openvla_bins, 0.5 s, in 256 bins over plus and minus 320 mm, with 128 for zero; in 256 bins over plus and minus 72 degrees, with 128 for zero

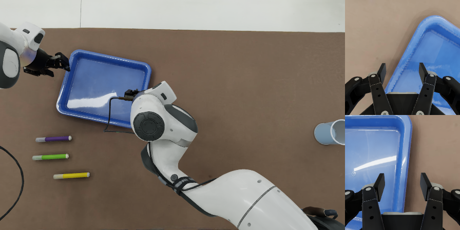R -101 -80 819, -15 -31 94, 97 13 20, 57. L -418 -162 830, 14 13 98, 96 -27 -10, 64. Camera 865, 2 -15 -99

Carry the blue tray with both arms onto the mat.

128 128 128 128 128 128 165 130 131 127 128 139 158 165
